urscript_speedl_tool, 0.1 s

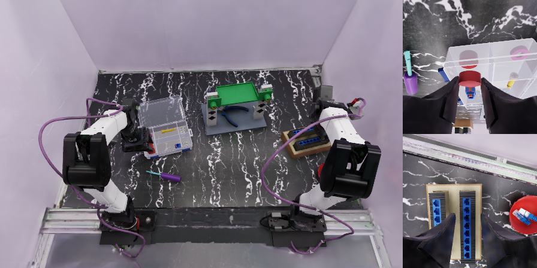R 459 828 486, 64 75 16, 25 -1 -97, 38. L -234 886 472, 4 100 2, -13 -1 99, 30. Camera 939, -2 86 51, 100 2 0

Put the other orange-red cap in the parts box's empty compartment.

speedl(in_tool([0.000, 0.000, 0.000, 0.00, 0.00, 0.00]), a=5) # right
rq_move(142) # right
speedl(in_tool([0.001, 0.001, 0.027, 0.00, 0.00, 0.00]), a=5) # left
rq_move(203) # left
